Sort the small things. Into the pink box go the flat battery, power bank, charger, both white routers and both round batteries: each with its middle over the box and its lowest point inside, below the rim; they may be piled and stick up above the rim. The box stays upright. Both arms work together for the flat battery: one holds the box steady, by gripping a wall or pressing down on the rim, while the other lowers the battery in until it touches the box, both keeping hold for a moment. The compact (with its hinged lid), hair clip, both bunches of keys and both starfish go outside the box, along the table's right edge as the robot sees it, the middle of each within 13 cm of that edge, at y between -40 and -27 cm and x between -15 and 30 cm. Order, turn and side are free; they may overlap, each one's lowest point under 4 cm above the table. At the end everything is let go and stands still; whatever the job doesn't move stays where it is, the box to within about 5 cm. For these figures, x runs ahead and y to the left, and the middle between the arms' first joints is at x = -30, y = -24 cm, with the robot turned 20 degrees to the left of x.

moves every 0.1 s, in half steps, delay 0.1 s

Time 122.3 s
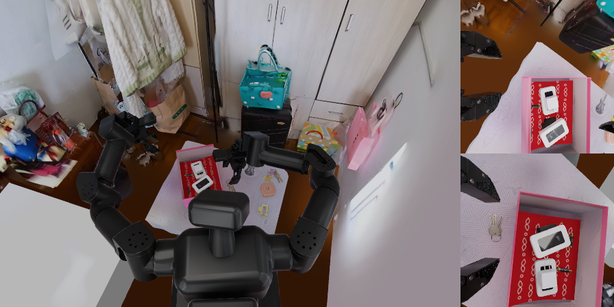C557 R497804411469595490468499595063e582722370 L413788443542590510523500403025e390729351

R528554502500498494500e504530492
R522544499e504528492
R512536499500500498500
R506530502
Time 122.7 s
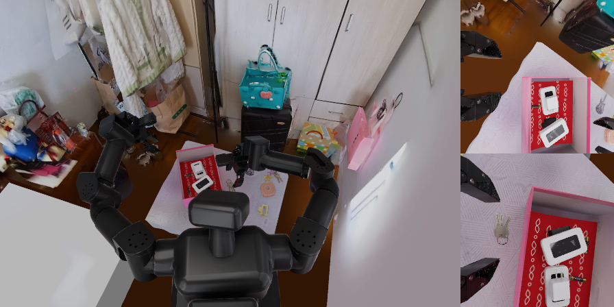C557 R501813412472596491467499594063e582725369 L413788443542590510523500403025e390729351

R504528498500498498500
R502522498
R502518500
R502516500500500498500
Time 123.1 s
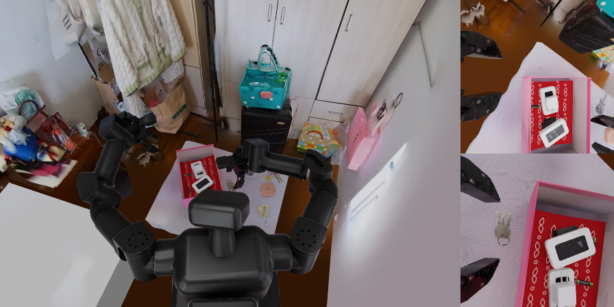C557 R501817412473596491466499594063e581727369 L413788443542590510523500403025e390729351

R502516500
R500516500
R502516500500500498500
R502510498
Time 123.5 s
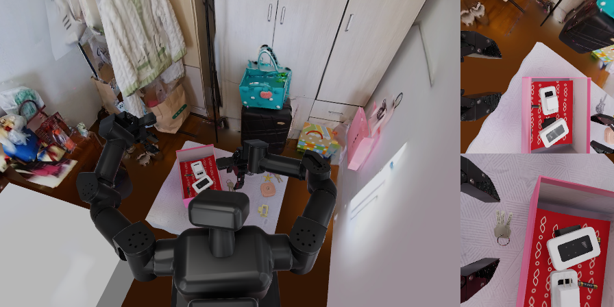C557 R502820412474596491466500594063e580728369 L413788443542590510523500403025e390729351

R500504498
hold
hold
hold
R496516496500498500520
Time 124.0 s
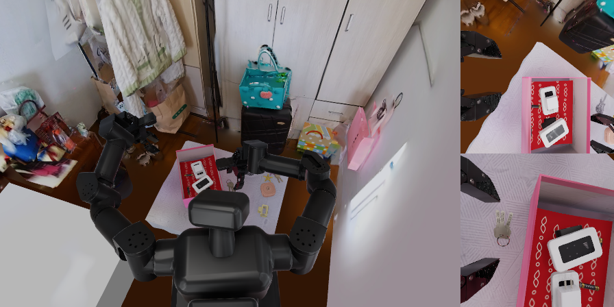C557 R502820412474596491466500594063e580729369 L413788443542590510523500403025e390729351

R490528491500498500520
R492522492500500500516
R496518496500500500508
R496518498
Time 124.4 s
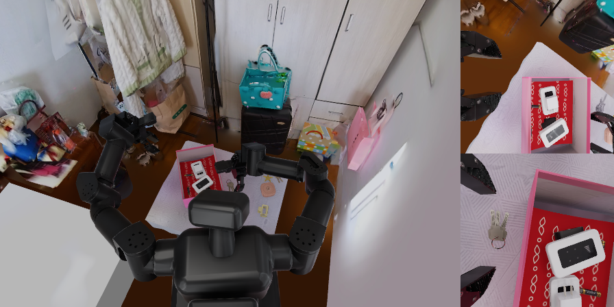C557 R500824411474596491465499594083e578731369 L413788443542590510523500403025e390729351

R494520496
R496516498
R498510500
R498508500
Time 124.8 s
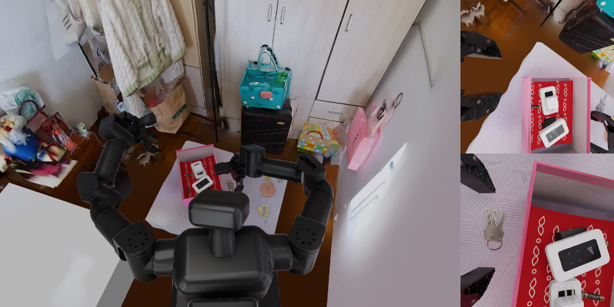C557 R499827410474596491465500594083e577732369 L413788443542590510523500403025e390729351

R496510498
R496512498
R498514498
R498508500
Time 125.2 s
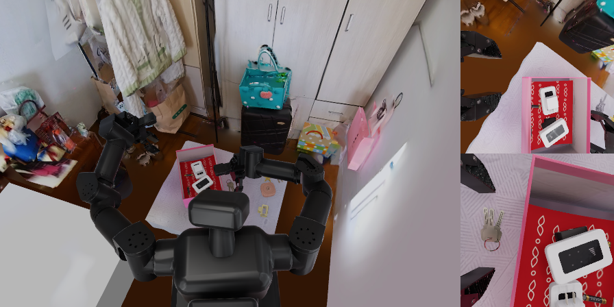C557 R499830410474596491465499594083e577733369 L413788443542590510523500403025e390729351

R500504500
hold
hold
hold
R500500500500500500460
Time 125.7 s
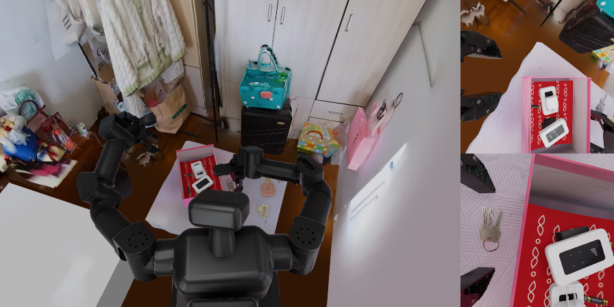C557 R499830410474596491465500594083e576733369 L413788443542590510523500403025e390729351

R500500500500500500460
R500500500500500500460
R500500500500500500460
R504504498500500498460
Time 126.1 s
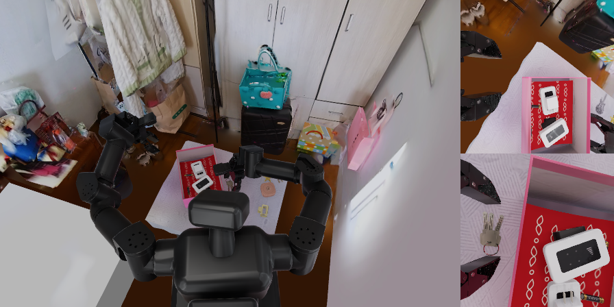C557 R498829410474596491465500594058e576733369 L413788443542590510523500403025e390729351

R504504498500500498460
R504504498500500500460
R504504498
R504504498
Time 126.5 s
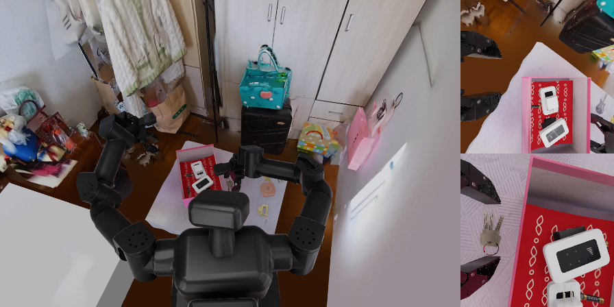C557 R498829410474596491464499593058e577733369 L413788443542590510523500403025e390729351

R504504498
R504490498
R504476498498502498490
R511454481
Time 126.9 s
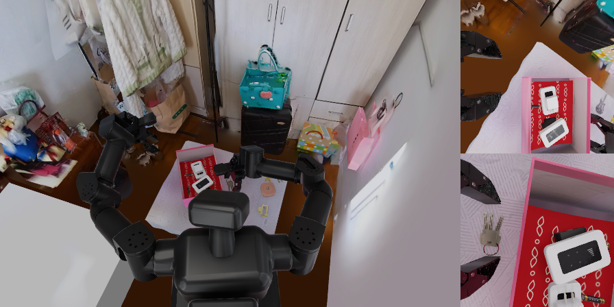C557 R500828409475596490465501594058e579732368 L413788443542590510523500403025e390729351

R516438465
R525456449
R527478441
R530490436
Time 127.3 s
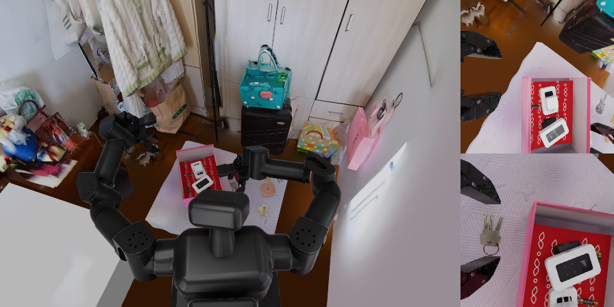C557 R505820401475596491466500594058e587728366 L413788443542590510523500403025e390729351

R530494434
R530496432
R532496432e544508464
R532496432e544508462
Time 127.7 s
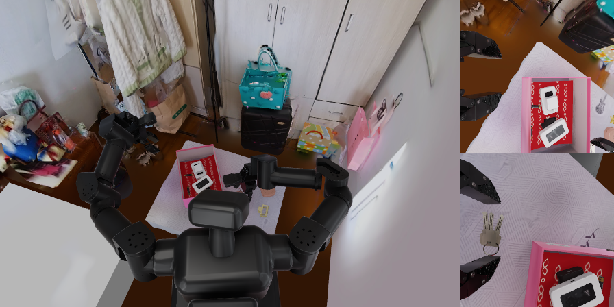C557 R512819388475596491466500594058e597727360 L413788443542590510523500403025e390729351

R530496434
R530496438
R532496436
R532496434
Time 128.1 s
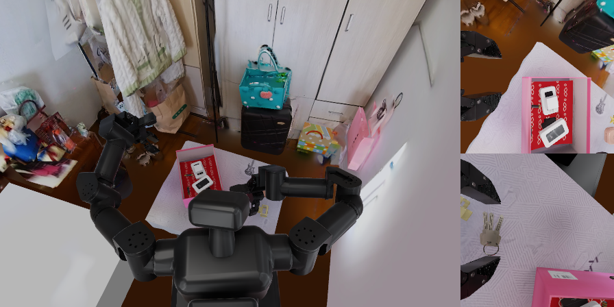C557 R519819375475596490466500594058e605727352 L413788443542590510523500403025e390729351

R532498436
R534500434
R534500432
R532500434
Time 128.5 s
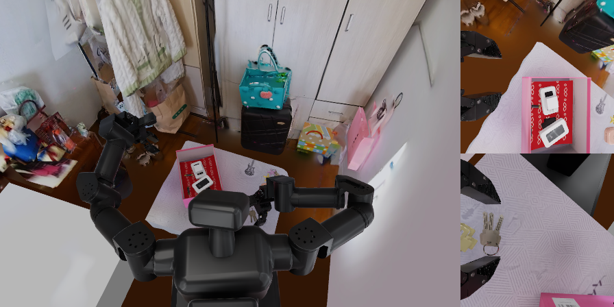C557 R527819363475596491466500594058e613726343 L413788443542590510523500403025e390729351

R527512443
R521522455
R516524463
R512518471
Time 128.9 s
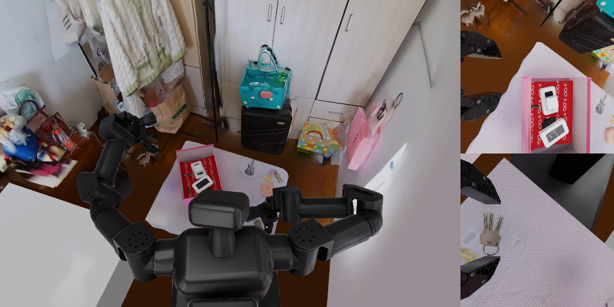C557 R532822354475596491466500594058e617725337 L413788443542590510523500403025e390729351

R507518484
R500518494
R500518500e498516496
R500514500e498514496
